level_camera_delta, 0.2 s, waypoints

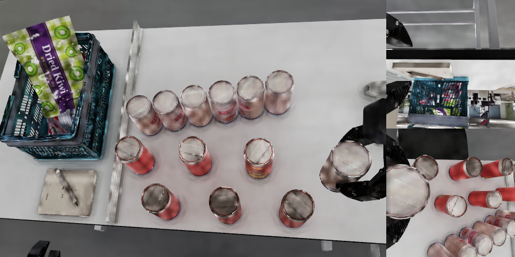R 167 649 178, -51 85 10, 19 0 98, 64. L -494 833 53, 7 31 95, 3 -95 30, 54. Camera 866, -15 91 38, 99 16 0

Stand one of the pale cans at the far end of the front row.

R500500465500492501484 L500501500500500500501
